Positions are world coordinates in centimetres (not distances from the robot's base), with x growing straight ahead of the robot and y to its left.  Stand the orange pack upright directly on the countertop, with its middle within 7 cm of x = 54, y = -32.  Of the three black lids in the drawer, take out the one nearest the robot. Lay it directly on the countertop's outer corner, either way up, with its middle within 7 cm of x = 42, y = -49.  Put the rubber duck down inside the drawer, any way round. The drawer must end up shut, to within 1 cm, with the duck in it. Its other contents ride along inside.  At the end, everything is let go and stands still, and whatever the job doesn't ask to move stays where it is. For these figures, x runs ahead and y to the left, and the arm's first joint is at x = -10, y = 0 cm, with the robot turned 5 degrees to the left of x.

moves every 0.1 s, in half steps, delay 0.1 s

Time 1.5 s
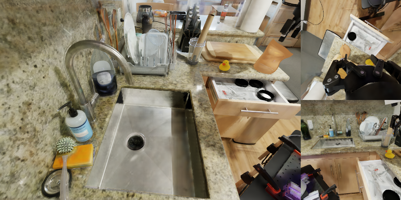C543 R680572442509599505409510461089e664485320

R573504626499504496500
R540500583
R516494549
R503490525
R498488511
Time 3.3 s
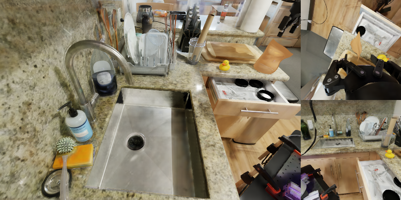C543 R692574461511599504408512462089e664498340

R497580499502494499500
R496572501504496500500
R492560501504496500500
R490542502504498500500
R490530502507498502500
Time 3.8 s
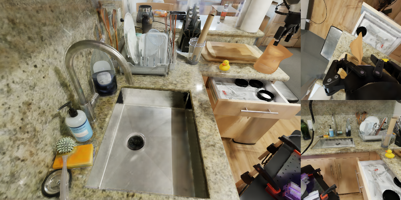C543 R692586460511599502409511460089e663500342

R491522504507498502460
R490518502507498502460
R490514502504498500460
R490510502504498500460
R490508502504498500460
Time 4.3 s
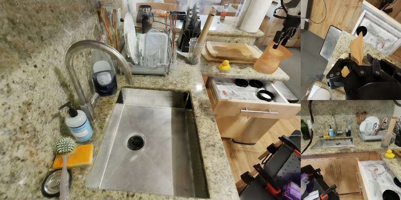C543 R692589460511599502409511460061e663500342

R490508502506498500460
R493508503506498500460
R491506499504498500466
R494500496503500501476
R498496494503500501487
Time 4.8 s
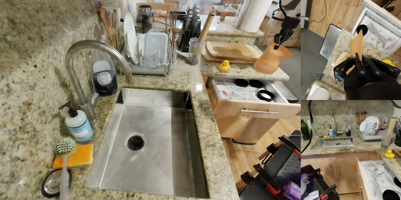C543 R691591461511599504409512459012e663500342

R498494494500500500491
R498494494500500500492
R499494496500500500493
R501496497500500500493
R504496499
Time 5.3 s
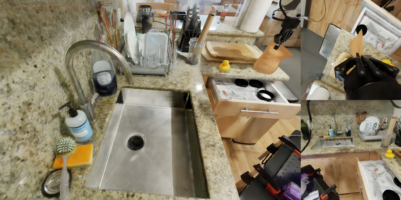C543 R691591460510599505409511459008e663500341

R504498500
R503498501
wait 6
R494472502
R486446503
R446438510
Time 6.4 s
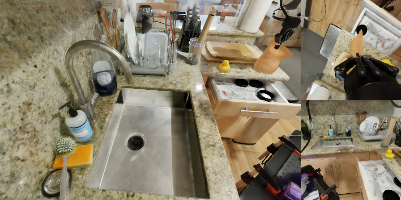C543 R691589461511599505410512459007e663499341

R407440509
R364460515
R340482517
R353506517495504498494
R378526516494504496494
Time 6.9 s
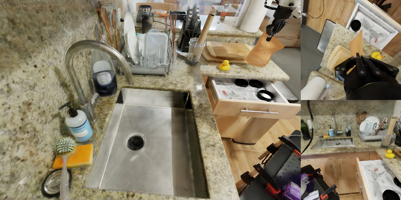C543 R671580463509599507410511458008e659498339

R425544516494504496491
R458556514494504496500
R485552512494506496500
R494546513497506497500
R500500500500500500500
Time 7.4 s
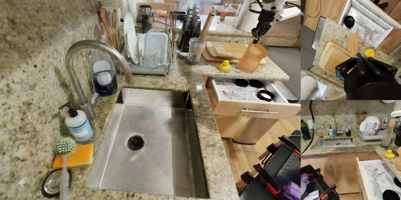C543 R657585464510599505410511458000e654500341

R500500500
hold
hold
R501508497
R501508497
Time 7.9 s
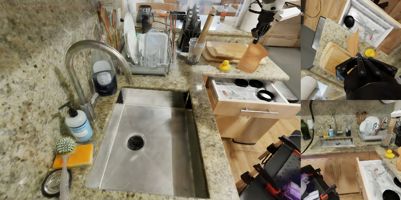C543 R657585464510599506410511458000e654501341

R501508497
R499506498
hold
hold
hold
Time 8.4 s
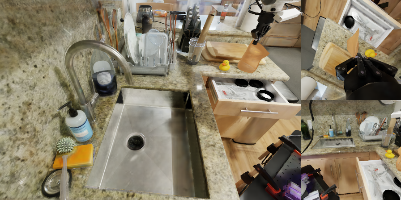C543 R657586464510599505410511458000e654500341

hold
R496472500
R492444501
R503432501497510499533
R516428496495518498533
R533450496495528498540
R546470498494536496540
R535488497495530498540
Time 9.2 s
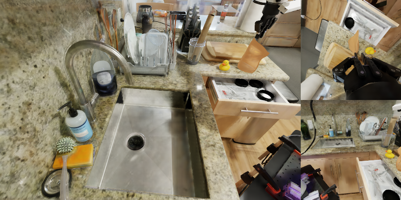C543 R659576464510599506407511464028e655499340

R521496499495520498540
R507500502495512498538
R501500502495508498528
R501500502495508498518
R499500503495506498509
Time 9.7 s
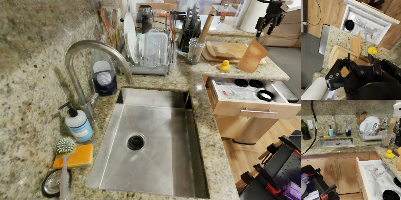C543 R663575463511599505405512472076e656499340

R500500504496504500500
R501500508
R503500507
R502500506
hold
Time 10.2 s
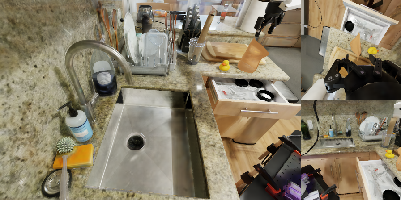C543 R663575464512599502404512473080e655501342

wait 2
R497500497
R497500497
R497500497
R499528496
R501556497
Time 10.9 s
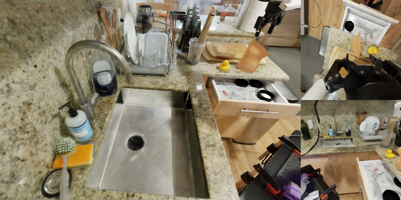C543 R663575464512599502404512474080e655502342

R501574497
R501580502
R498566505
R495550504
R493532505506500500460
